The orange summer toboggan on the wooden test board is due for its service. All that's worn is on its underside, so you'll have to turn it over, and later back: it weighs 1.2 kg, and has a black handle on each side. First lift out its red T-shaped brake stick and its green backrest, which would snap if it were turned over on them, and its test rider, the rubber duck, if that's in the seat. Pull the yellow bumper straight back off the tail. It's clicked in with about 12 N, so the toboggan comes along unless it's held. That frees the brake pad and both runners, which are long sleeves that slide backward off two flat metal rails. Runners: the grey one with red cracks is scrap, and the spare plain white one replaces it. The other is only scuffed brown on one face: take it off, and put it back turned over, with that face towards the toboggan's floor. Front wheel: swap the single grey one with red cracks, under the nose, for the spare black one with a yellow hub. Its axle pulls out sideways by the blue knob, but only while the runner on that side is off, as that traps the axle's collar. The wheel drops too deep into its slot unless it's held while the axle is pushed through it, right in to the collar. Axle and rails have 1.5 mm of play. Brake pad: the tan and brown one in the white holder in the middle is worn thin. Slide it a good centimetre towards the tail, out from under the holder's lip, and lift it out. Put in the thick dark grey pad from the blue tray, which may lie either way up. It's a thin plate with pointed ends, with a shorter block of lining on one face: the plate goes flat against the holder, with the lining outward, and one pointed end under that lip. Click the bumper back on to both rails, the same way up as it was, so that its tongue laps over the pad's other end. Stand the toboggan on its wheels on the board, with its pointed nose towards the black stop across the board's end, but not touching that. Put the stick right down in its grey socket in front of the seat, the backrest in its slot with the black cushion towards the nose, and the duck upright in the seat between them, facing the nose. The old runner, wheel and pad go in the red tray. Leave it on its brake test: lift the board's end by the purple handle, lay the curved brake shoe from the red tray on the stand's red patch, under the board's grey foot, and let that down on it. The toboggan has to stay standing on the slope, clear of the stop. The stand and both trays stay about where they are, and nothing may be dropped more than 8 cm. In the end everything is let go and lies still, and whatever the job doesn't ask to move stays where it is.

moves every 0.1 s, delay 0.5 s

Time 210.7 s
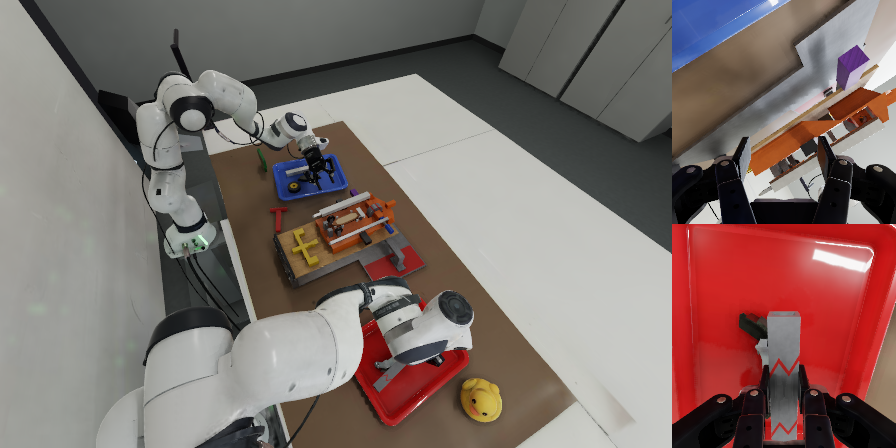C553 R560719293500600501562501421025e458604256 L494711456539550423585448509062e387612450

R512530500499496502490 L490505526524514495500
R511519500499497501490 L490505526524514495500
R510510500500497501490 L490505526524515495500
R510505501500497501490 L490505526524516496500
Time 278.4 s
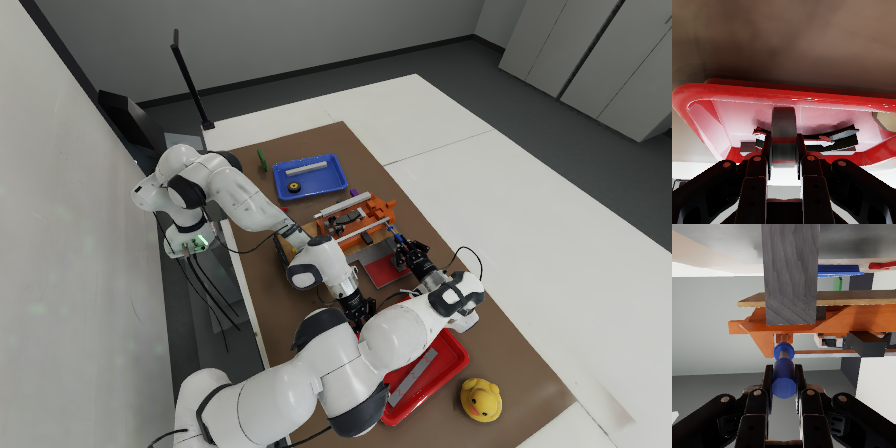C553 R558705386454499589411498454021e502645270 L528725307543573447577500564023e408642396

L511497500498500498490
L510497500498500498490
L510498500498500498490
L510497500498500498490
L510497500498500498490
L510497500498500498490
L510497500498500498490
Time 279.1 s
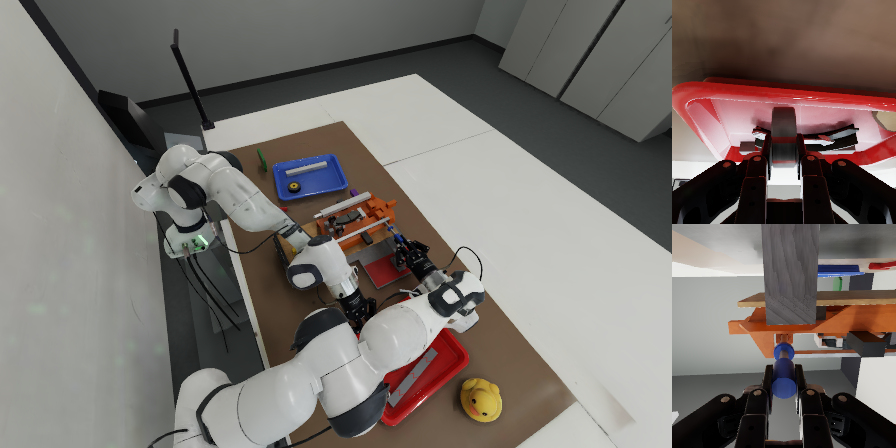C553 R558705385454499589411498454020e502645270 L529724307544573447577500564023e408642396

L510497500498500498490
L509498500
L507499500
L504500500
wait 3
L499498500
L499498500
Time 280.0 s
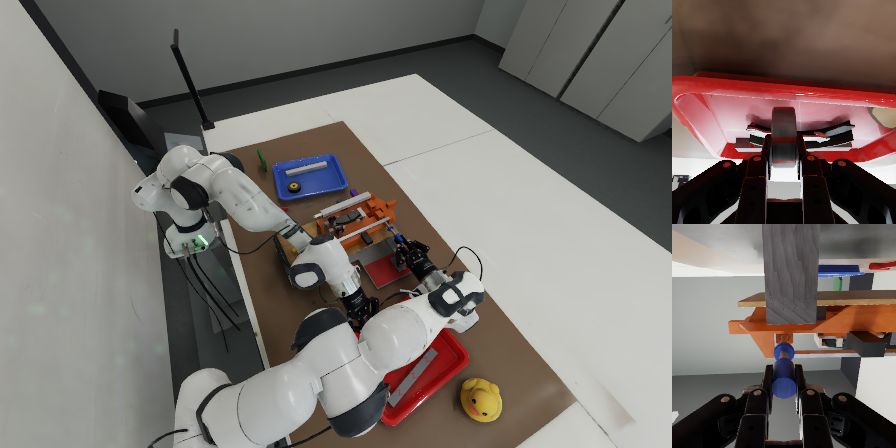C553 R558705385454499589411499454020e502645270 L531724307545571446577500564023e409643396

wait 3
L498500500
L498500500
L498504500
L498508500
L498512500
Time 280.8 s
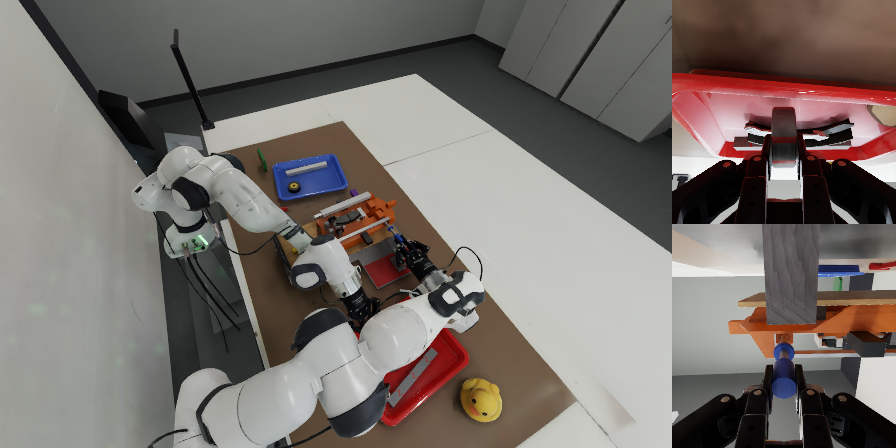C553 R558705385454499589411499454020e502645270 L531724307545571446577500564023e410644396

L498515501
L499512501
L500508501
L500503501
hold
L500501501500500500527
L500501501500500500527
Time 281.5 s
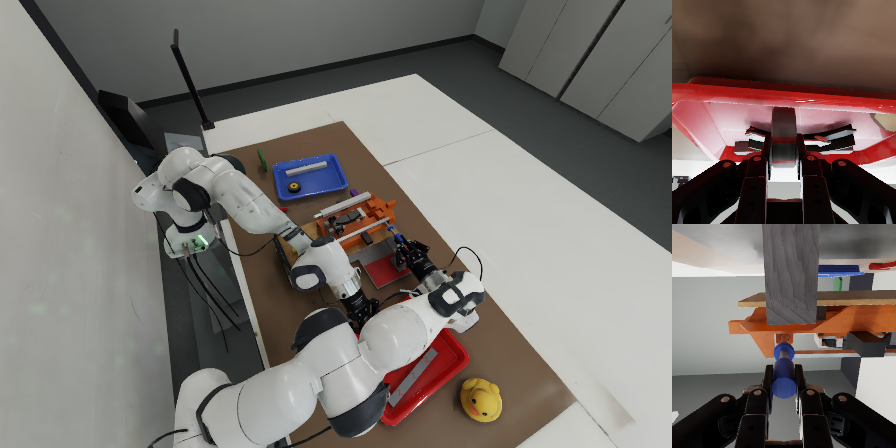C553 R558705385454499589411499454020e502645270 L531727306545571446577500564023e410645396

L500501501500500500527
L500501501500500500518
L499502501500500500506
L499502500
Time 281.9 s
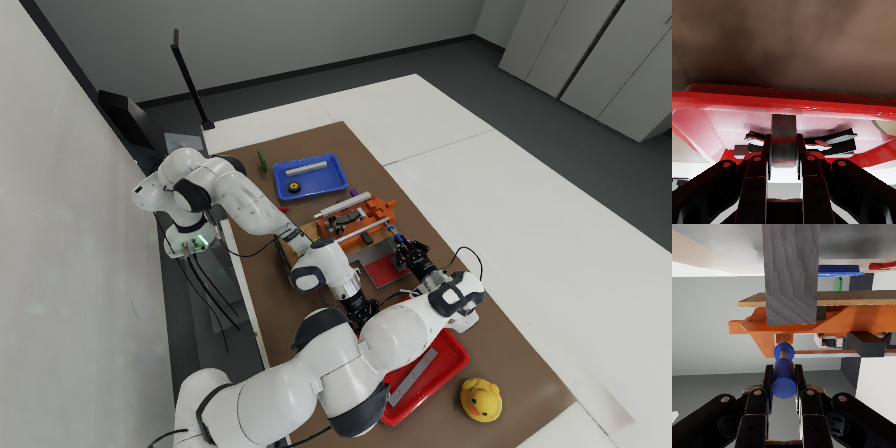C553 R558705385454499589411499454020e502645270 L531727306545571446577500564023e410646396

L499502500
L499502500
L499502500
L499502500
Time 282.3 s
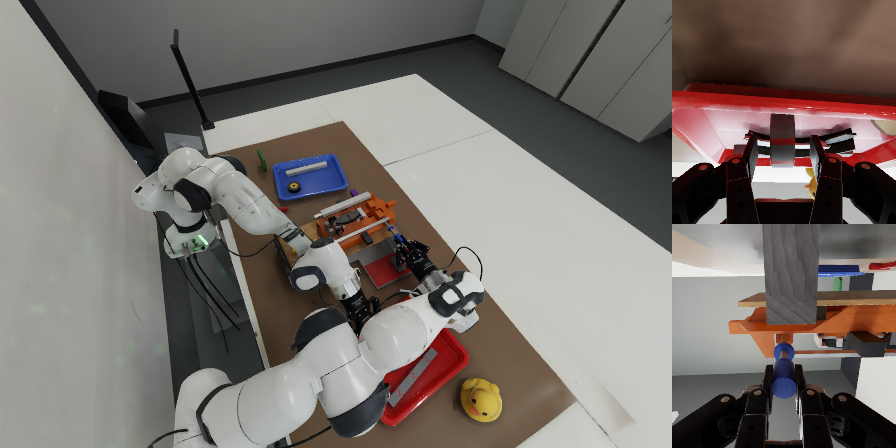C553 R558705385454499589411499454020e502645270 L531727307545571446577500564049e410646396

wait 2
L496490504
L492480509
L485464517500500500537
L478450525501501501537
L469447541503506502536
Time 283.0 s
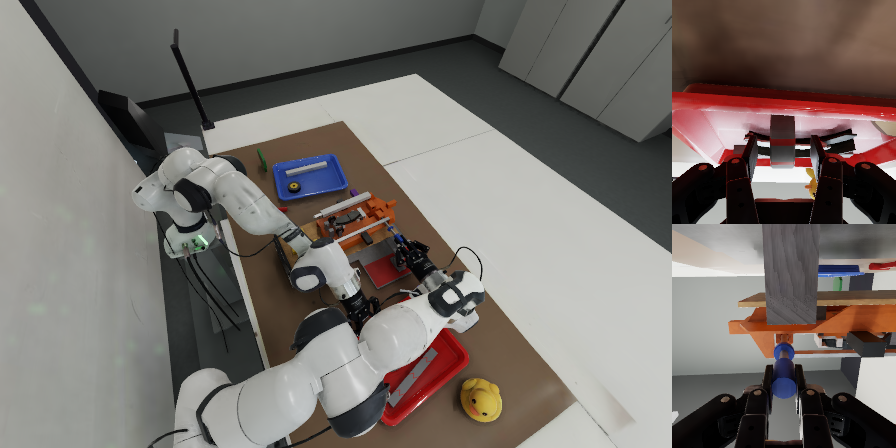C553 R558705385454499589411499454020e502645270 L531728307545571446577500564050e410646396

L461449555505511504523
L458459560506514505510
L458467560506514506500
L459473555506513505500
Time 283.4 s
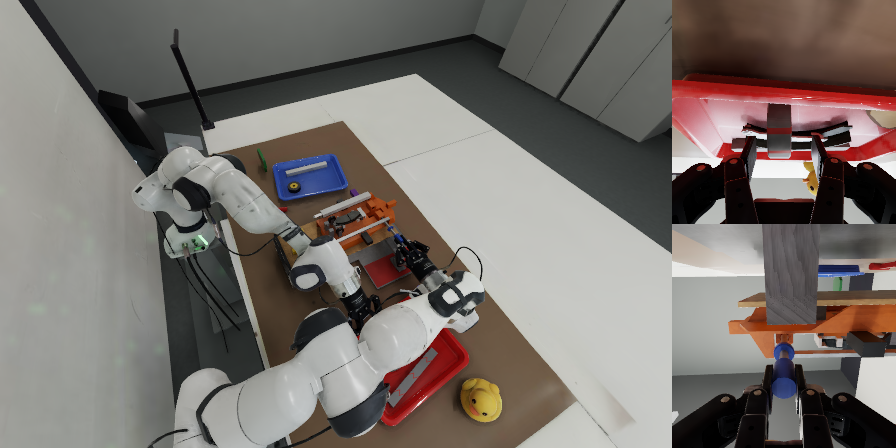C553 R558705385454499589411499454020e502645270 L532723307547570445577499564058e409643397

L464483539505510505500
L465484536505510504500
L466483536504510504500
L466480540504511504500
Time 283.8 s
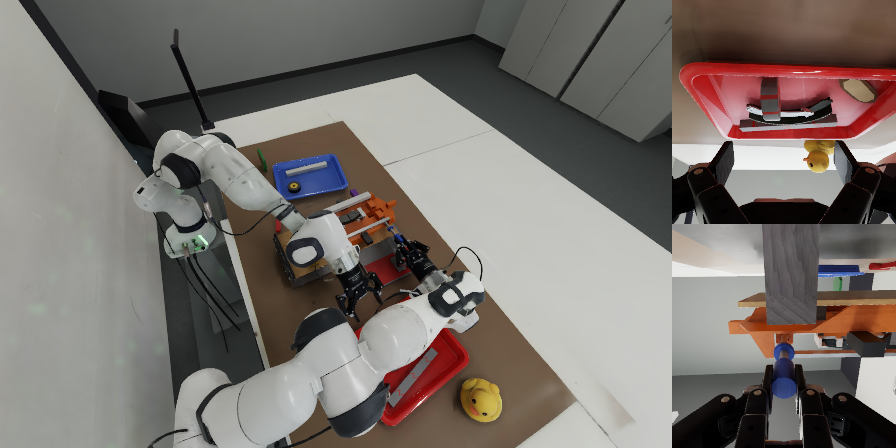C553 R558705385454499589411499454020e502645270 L528709319542571443582498557087e404630406

L470483536503509504500
L469481539503509504500
L468480540503510503500
L466478543503511503500
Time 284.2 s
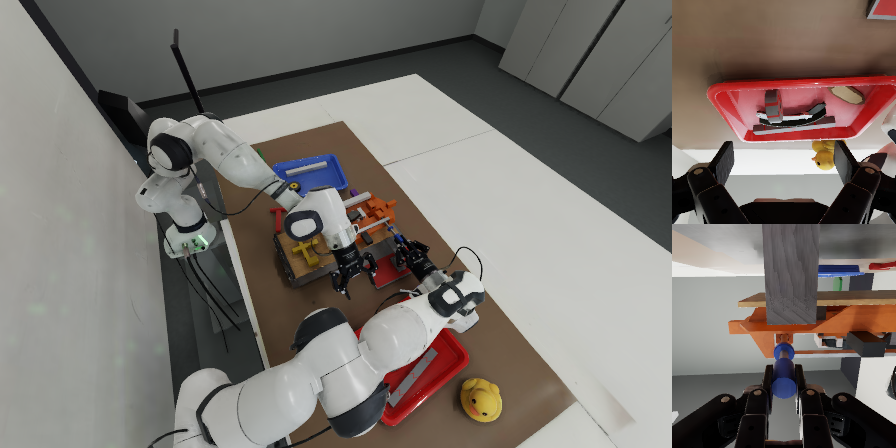C553 R558705385454499589411499454020e502645270 L521702332533574442588497547087e398620416

L470482536503509503500
L469483538503509504500
L467485540503510504500
L466485545503511504500
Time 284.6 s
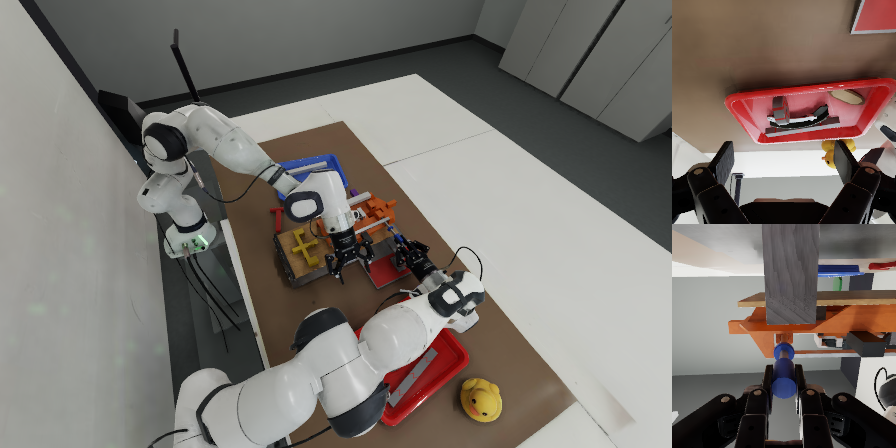C553 R558705385454499589411499454020e502645270 L517697340527576440592498539087e394616420

L470488540503509503500
L470489543502509503500
L468491544502509503500
L465491548502510504500
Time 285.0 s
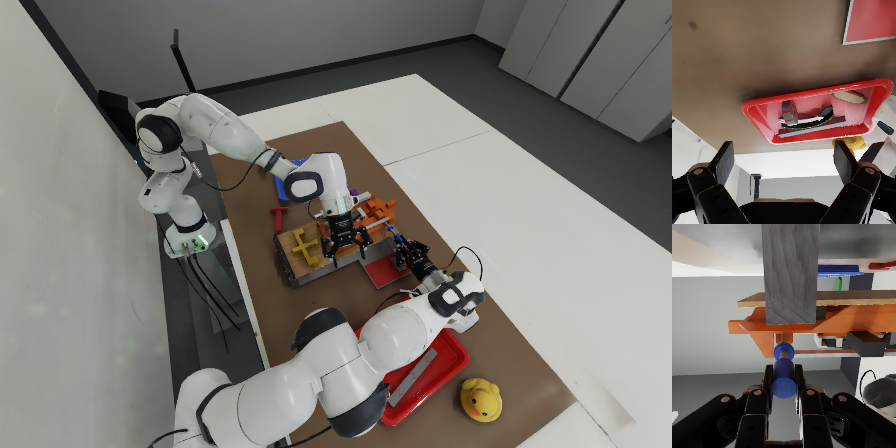C553 R558705385454499589411499454020e502645270 L512690351519577439596498528087e389612425

L469493541502508503500
L469494542502508503500
L467496544502509503500
L464498548502510504500
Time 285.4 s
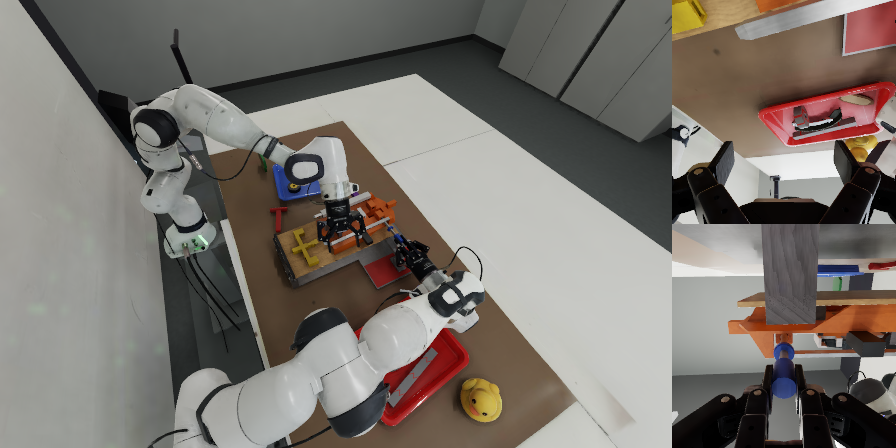C553 R558705385454499589411499454020e502645270 L508687361512578438599498517087e386610428

L469498541502508504500
L468499543502508504500
L467500545502509504500
L465501549502510504500
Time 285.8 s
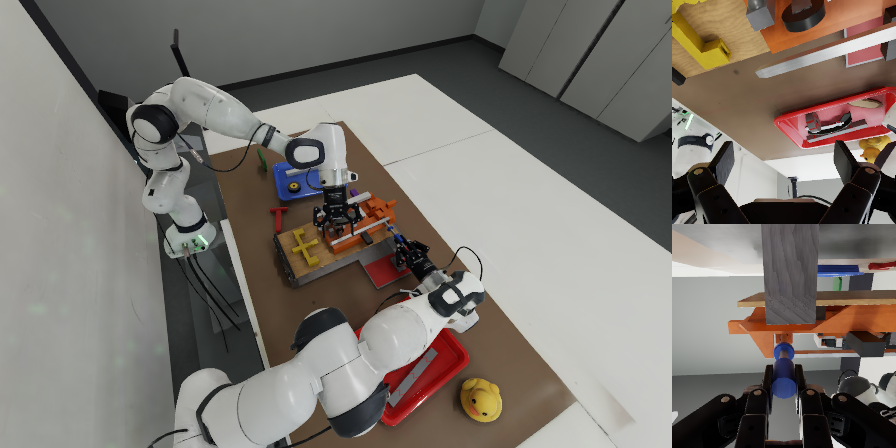C553 R558705385454499589411499454020e502645270 L504685371506578438600499509087e384608431

L469501543503508503500
L468501545503508503500
L467501546503509504500
L463501551504511504500
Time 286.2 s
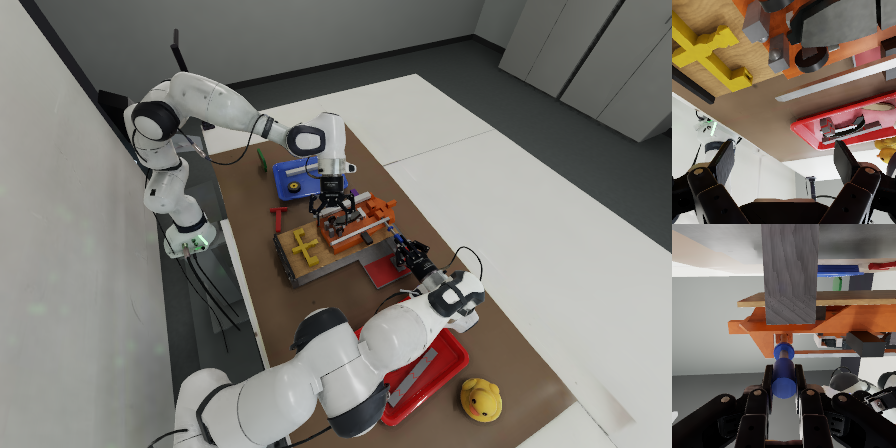C553 R558705385454499589411499454020e502645270 L498684383498578437600500497087e382608433

L468501545504509504500
L469500546504509504500
L469500547504510504500
L467500552503511504500
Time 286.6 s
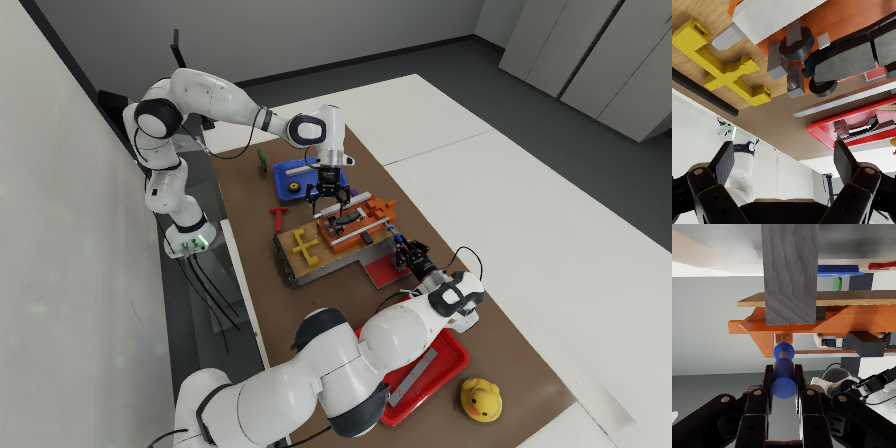C553 R558705385454499589411499454020e502645270 L494684392493577436599500489087e381607435

L472499544503508504500
L473502546503509505500
L472505547503510505500
L470507551503512505500
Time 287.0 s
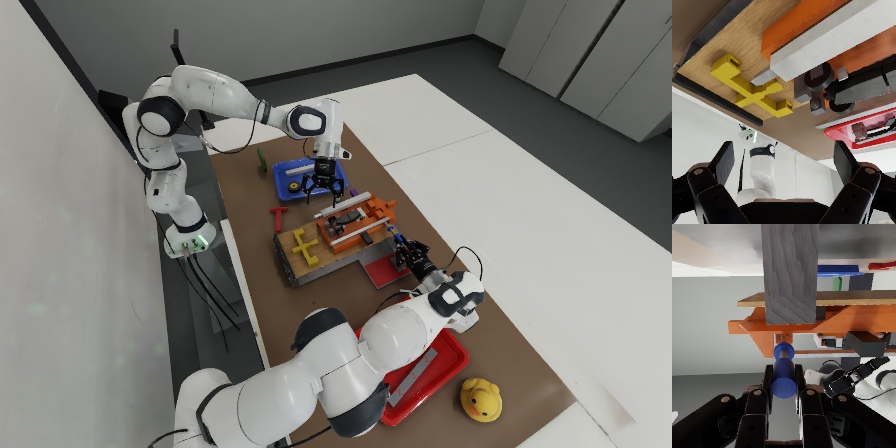C553 R558705385454499589411499454020e502645270 L488685403486576437598500479087e381607438

L476507544503509505500
L477511545503509506500
L477514546502510506500
L474517550502512506500
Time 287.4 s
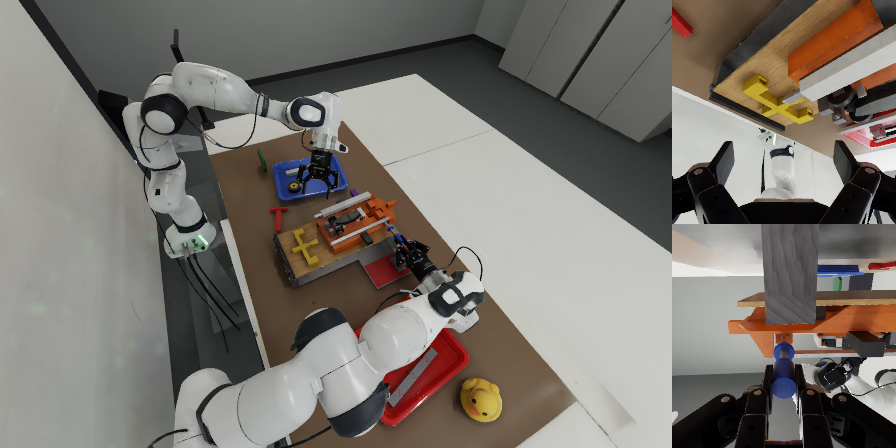C553 R558705385454499589411499454020e502645270 L482684415479575437595500469087e381607440

L478514543502510506500
L478517543502510506500
L477519544502510506500
L474522548501511507500
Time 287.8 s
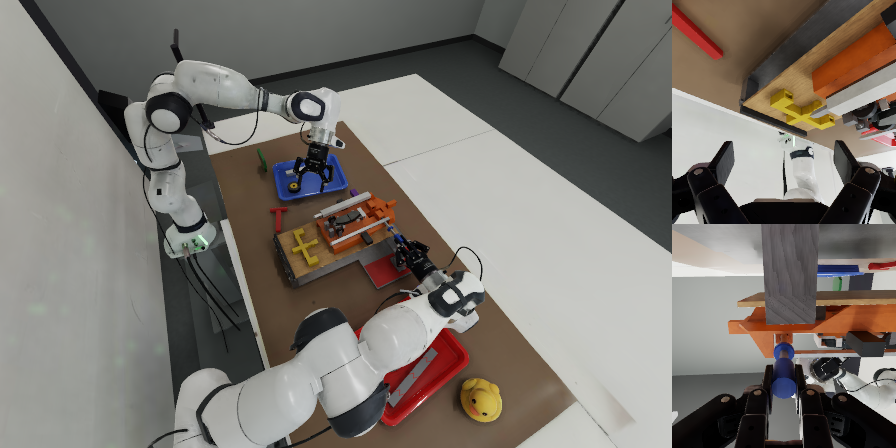C553 R558705385454499589411499454020e502645270 L477686425474575439592500461087e382608442

L478517541501509507500
L477519542501509507500
L477520544501510507500
L474523547501512507500
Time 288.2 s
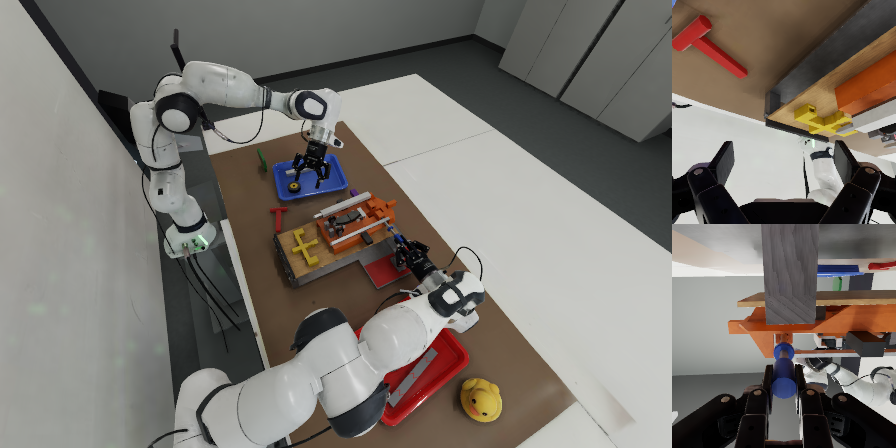C553 R558705385454499589411499454020e502645270 L473691435468573440588499452087e385610445

L478518540501509506500
L478518541501509507500
L476519543501510507500
L473521548501511507500
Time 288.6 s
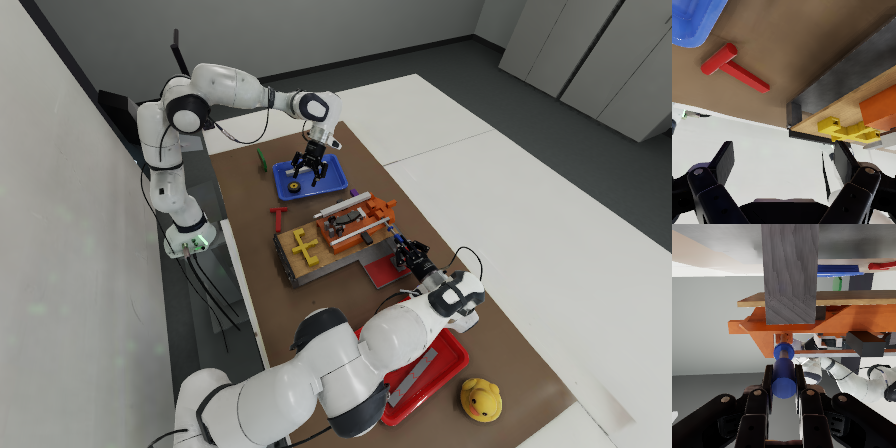C553 R558705385454499589411499454020e502645270 L469697446460571442582499443087e389613449

L477516541501509507500
L477517542500509507500
L476517544500510508500
L474519546500511508500
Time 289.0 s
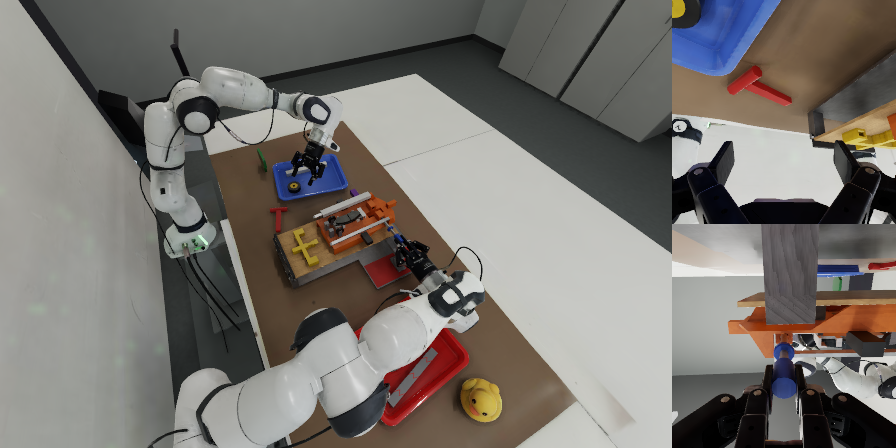C553 R558705385454499589411499454020e502645270 L465703454455569443577498436087e393616452

L478515540501508507500
L480516535501507507500
L481514531502506507500
L482513528502506507500
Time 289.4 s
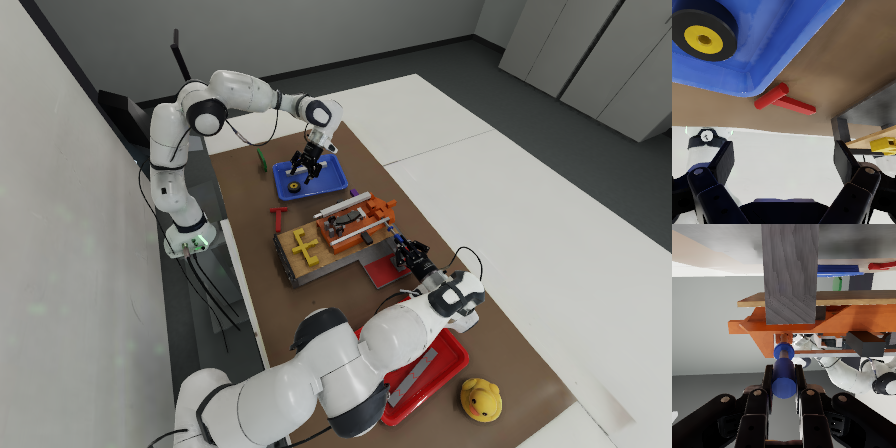C553 R558705385454499589411499454020e502645270 L461709463449567446571496429087e396620456

L483511526502505507500
L484508523503504507500
L485507520503503507500
L486505517504503507500
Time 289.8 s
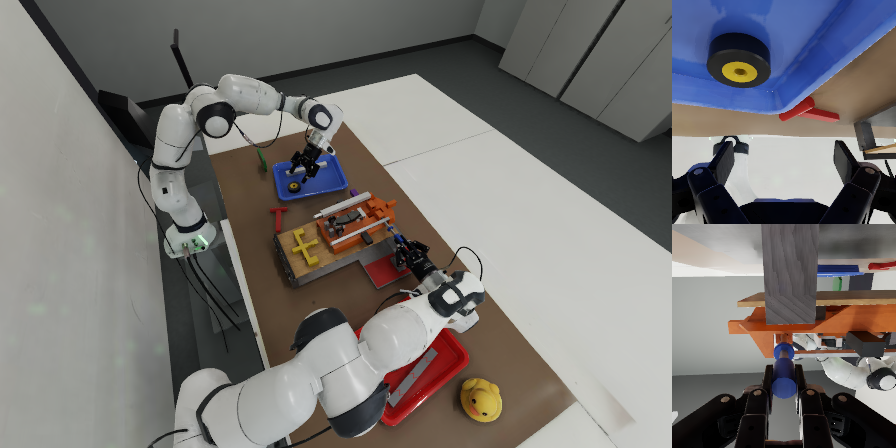C553 R558705385454499589411499454020e502645270 L457717472444564448564494424087e400625460

L487505516504502506500
L487505515504502506500
L487506515505502506500
L488506515505501505500
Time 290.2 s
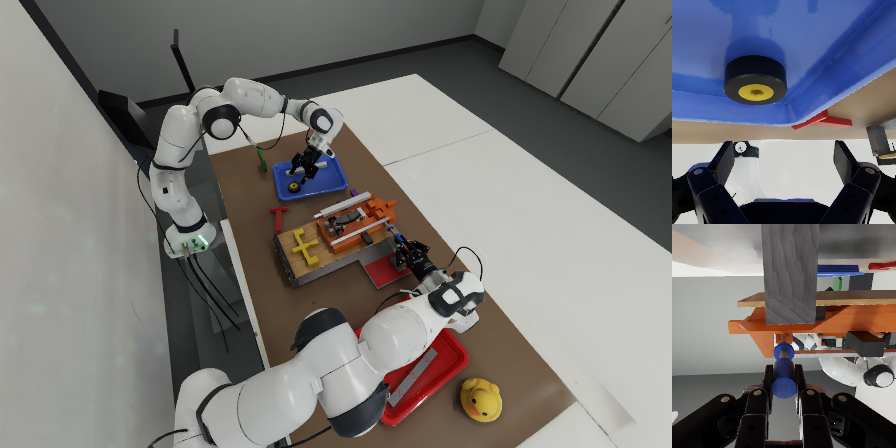C553 R558705385454499589411499454020e502645270 L456721475442563448562493422087e402627461

L489504515505501505500
L489502515505501505500
L489500515505501505500
L489499515505501505500
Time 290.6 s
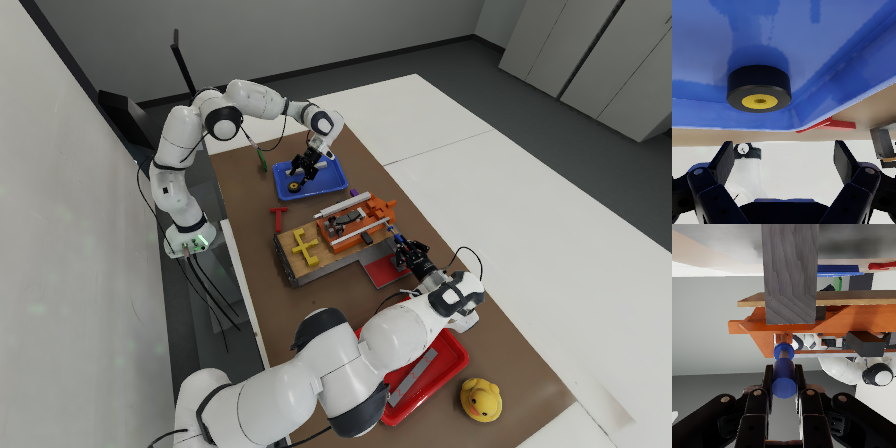C553 R558705385454499589411499454020e502645270 L456723476441562448561493421087e403629462

L489499515505501505500
L489499515505501505500
L489499515505501505500
L489499515505501505500
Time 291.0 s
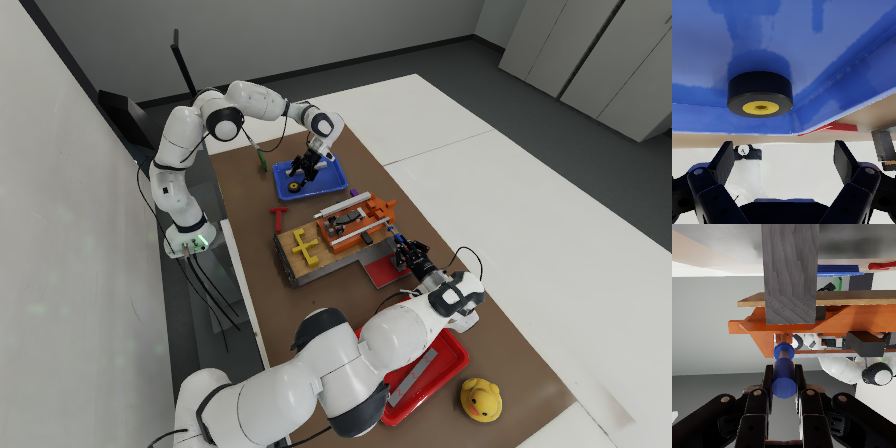C553 R558705385454499589411499454020e502645270 L456724476441562448561493421087e404630462

L491498512504501504500
L494498507503501503500
L497498502502500502500
L498498499
L498498499
L498498499
